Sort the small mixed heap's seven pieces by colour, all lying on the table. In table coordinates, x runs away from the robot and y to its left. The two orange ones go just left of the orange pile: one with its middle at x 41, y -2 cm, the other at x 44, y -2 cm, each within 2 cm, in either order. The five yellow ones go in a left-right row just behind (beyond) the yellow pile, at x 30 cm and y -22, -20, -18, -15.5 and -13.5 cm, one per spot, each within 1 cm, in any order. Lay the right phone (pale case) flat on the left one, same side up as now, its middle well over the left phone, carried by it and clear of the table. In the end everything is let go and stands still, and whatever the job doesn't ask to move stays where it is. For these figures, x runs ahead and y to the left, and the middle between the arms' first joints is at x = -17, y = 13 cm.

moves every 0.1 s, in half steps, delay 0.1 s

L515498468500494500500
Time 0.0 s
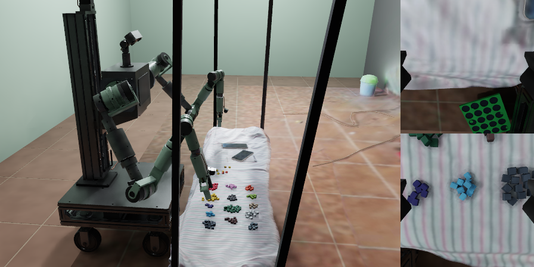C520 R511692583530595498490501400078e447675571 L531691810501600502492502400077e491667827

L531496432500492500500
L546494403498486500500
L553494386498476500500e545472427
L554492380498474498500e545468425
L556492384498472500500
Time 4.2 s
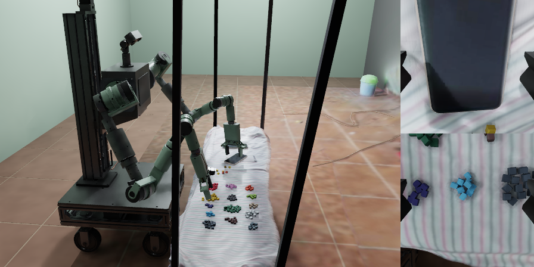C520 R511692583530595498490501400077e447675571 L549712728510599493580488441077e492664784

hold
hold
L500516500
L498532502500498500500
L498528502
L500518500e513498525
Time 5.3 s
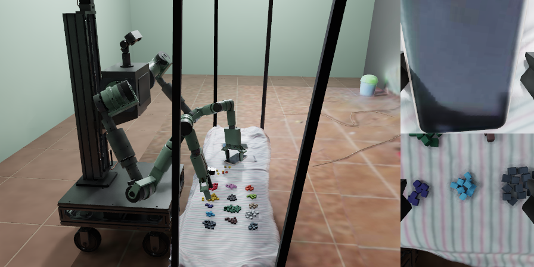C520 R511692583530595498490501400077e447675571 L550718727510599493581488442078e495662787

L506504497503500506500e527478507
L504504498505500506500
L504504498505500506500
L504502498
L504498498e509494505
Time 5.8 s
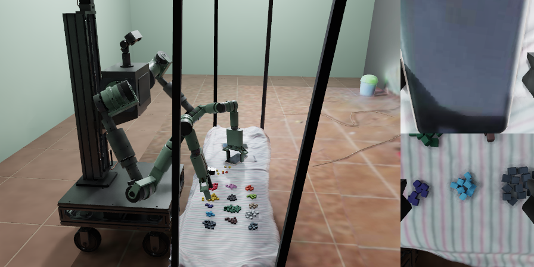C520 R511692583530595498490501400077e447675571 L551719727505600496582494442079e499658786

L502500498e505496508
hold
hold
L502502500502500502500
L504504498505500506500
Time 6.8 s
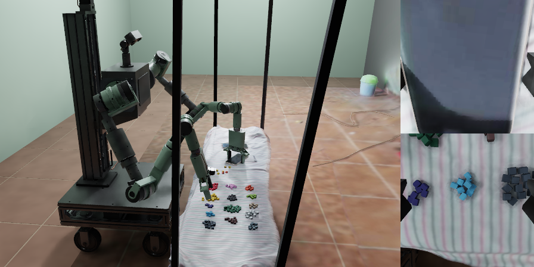C520 R511692583530595498490501400077e447675571 L551720726500600500581500442079e503653783

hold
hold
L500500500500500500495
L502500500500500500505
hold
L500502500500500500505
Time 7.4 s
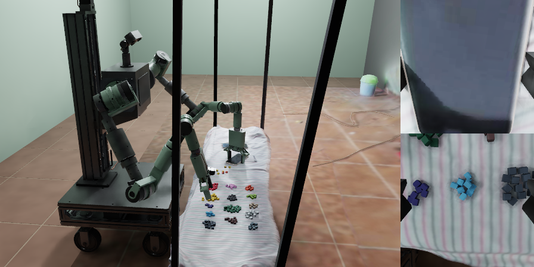C520 R511692583530595498490501400077e447675571 L551720726500600500581500442077e504653784

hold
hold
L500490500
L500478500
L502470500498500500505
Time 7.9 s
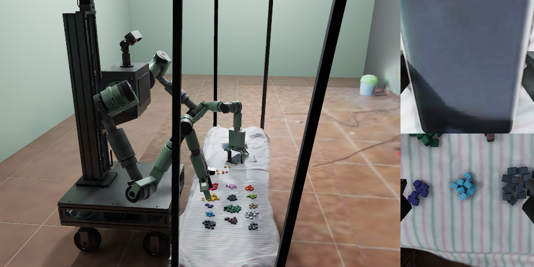C520 R511692583530595498490501400077e447675571 L551719727499600501581501442075e504652784

L500468500
L500480498
L500496500e509490507
L500500502e509492507
hold
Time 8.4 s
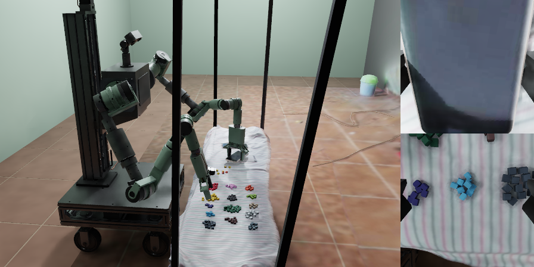C520 R511692583530595498490501400077e447675571 L550715727498600500581501442075e506651786

hold
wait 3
L499486534500514500500
L499472566500528500500
L500482597502546500500
L500494615502560500500
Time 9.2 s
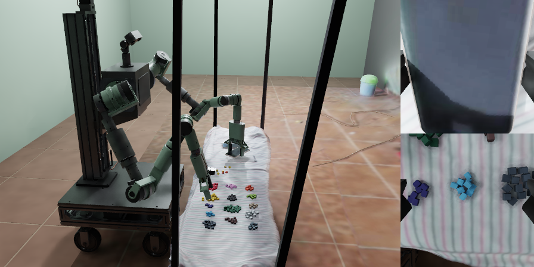C520 R511692583530595498490501400077e447675571 L551710738499600500566500425075e507651797

L498500619500566500500
L498504621500568500500
L498506619502562500500
L498506617502558500500
L498516599500538502500
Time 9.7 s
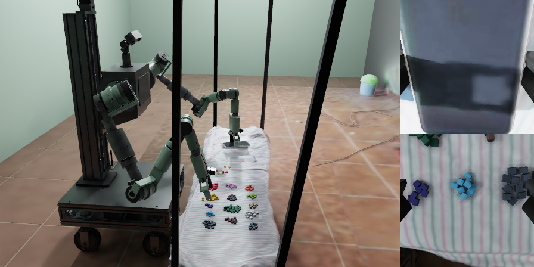C520 R511692583530595498490501400077e447675571 L551710770500600500508500400075e506653823

L497528573500518502500
L498530540500508500500e479514526
L499528514e484516504
L500520504
L498512500
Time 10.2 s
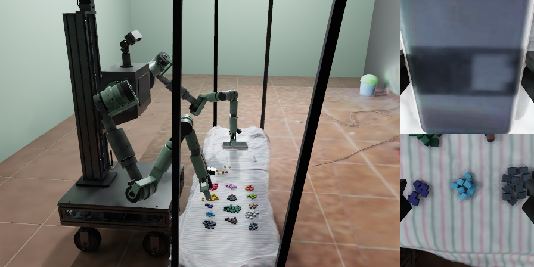C520 R511692583530595498490501400077e447675571 L550717780499600500500500400075e501654835

L498506500
hold
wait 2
L500502498500500500514
hold
L500502500
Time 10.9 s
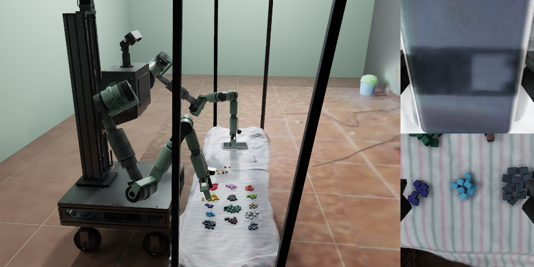C520 R511692583530595498490501400077e447675571 L551717780500600500500500400075e501654835

L500504500
hold
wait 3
L500492500
L500484500
L502472500
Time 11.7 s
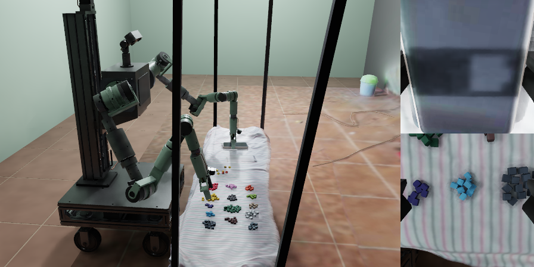C520 R511692583530595498490501400077e447675571 L550717780499600501500501400075e501654835

L500464500
L500478500
L502496502
hold
hold
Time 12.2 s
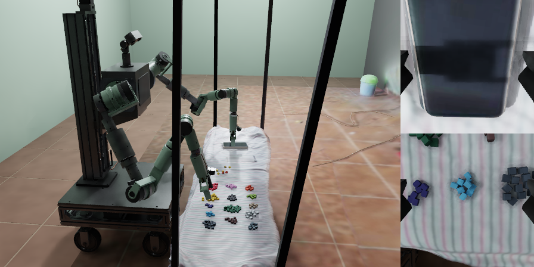C520 R511692583530595498490501400077e447675571 L550713780500600500500500400075e503652835

L498472502
L498446504
L486432524
L470426543
L472444543
L477462534
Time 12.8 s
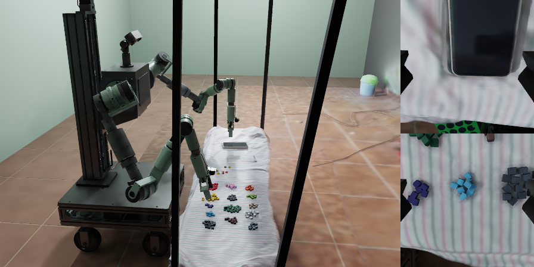C520 R511692583530595498490501400077e447675571 L546697787500600500499500400075e504649839

L488482517
L499496506
hold
hold
R507504527500498502500
R516506557498494504500
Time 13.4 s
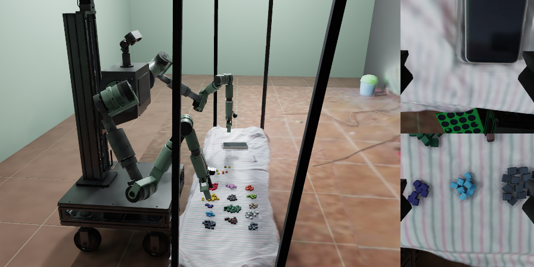C520 R511692585529596497490500400077e449675574 L544694789500600500499500400075e504648841

R525508584497490506500
R528510602497486508500
R529510606497486508500e556488555
R529508606497486508500e554484555
R525506584499488506500
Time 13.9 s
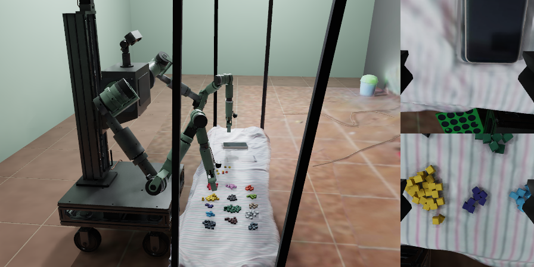C520 R518695611522598498503497400077e460674586 L544694789500600500499500400075e504648841

R519504564498494504500
R507504533
R503500508
hold
hold
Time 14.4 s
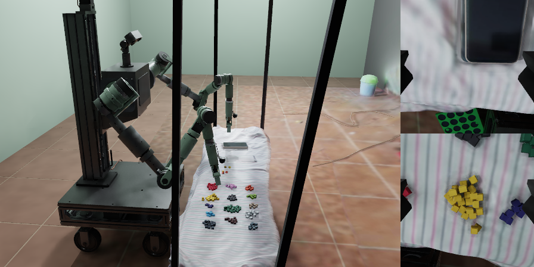C520 R521696620520598498506497400077e466672596 L544694789500600500499500400075e504648841

R502502538500500502469
R504504576500500504469
R503506608503498508477
R503506626503496512500
R504506634501496514506
R506506634501498514500
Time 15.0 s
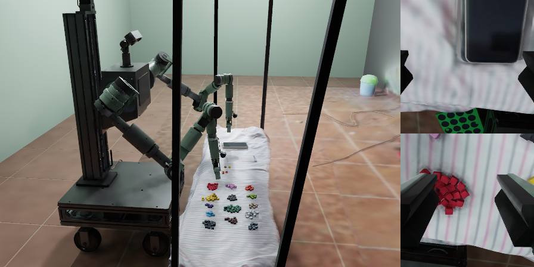C520 R521698647511599499506498400045e470668614 L544694789500600500499500400075e504648841

R506506634501496512500
R503508632501496512500
R503514624501498510500
R503518610501498508500e516460561
R501528566e510480523
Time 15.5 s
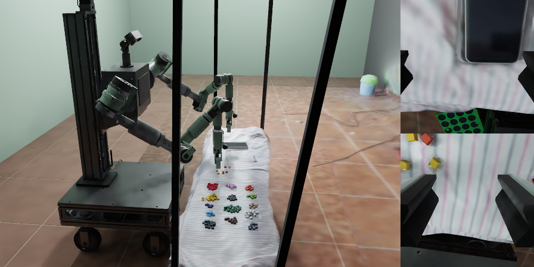C520 R522701680501600500508500400045e474660635 L544694789500600500499500400075e504648841

R501536526
R501522508
R498506502
hold
hold
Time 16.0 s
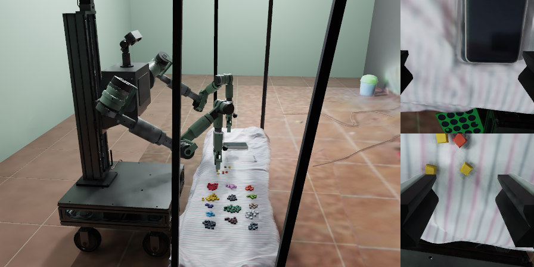C520 R523706684500600500508500400045e475659637 L544694789500600500499500400075e504648841

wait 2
R502508500500468502477
R506516499500436500477
R506516499500428500485
R504516500500428500500
R506516499500430500500
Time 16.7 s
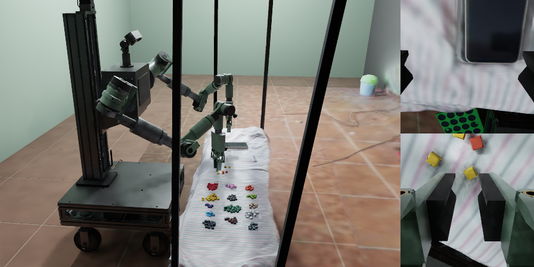C520 R523709684500600501558501419020e477658633 L544694789500600500499500400075e504648841

R504516498500430500500
R502522498500452500500
R502528500500474500500
R502524500500488500500
R500516498
